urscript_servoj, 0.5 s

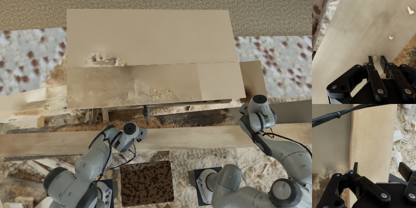R joints 60 -30 -89 -137 -53 107 -86, 315 -672 157, -36 -20 -91, -93 0 37, 85. L joints -21 10 -16 -145 7 154 19, 360 96 70, 0 0 -100, 88 48 0, 21. Camera 222 -21 1489, 23 -3 -97, -11 -99 1
servoj([1.0387, -0.5283, -1.5494, -2.3914, -0.9265, 1.8660, -1.5051]) # right
rq_move(7) # right
servoj([-0.3750, 0.1732, -0.2820, -2.5331, 0.1164, 2.6917, 0.3307]) # left
rq_move(193) # left

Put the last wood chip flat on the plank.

rq_move(8) # right
servoj([-0.3583, -0.1552, -0.3007, -2.5993, -0.0725, 2.4497, 0.3346]) # left
rq_move(65) # left
